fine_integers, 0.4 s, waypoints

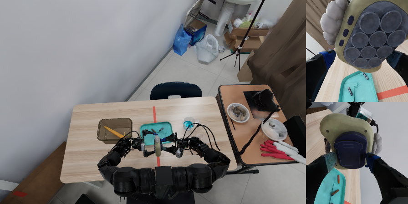R 230 -25 211, 0 100 -1, 50 1 87, 52. L 251 3 191, 0 -100 2, -83 -1 -56, 91. Camera -109 45 1244, 53 -2 -85, -4 -100 0
22988,-2484,21094,-5181,-19412,-19226,5205,25056,320,19141,8530,-16182,16458,9133

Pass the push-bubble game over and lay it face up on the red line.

22988,-2484,21094,-5195,-19336,-19180,1146,25155,658,19026,8695,-16350,16483,9223
